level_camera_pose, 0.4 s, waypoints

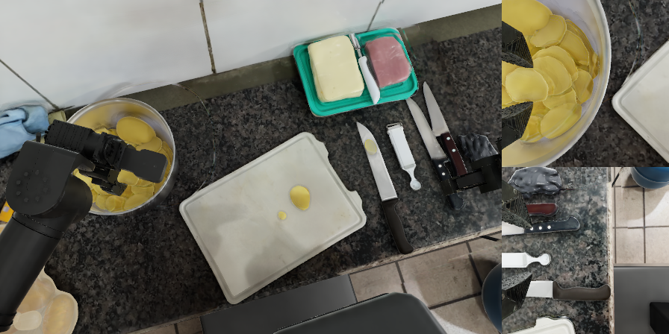R 416 797 140, 0 100 0, -97 0 -25, 55. L -268 861 176, 0 100 0, -26 0 -97, 43. Camera 958, 0 98 22, 100 0 0
R604699285500600500403500475055 L433715294500600500474500403043

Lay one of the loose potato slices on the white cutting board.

R604699285500600501403500475056 L453699293500600501474501403036
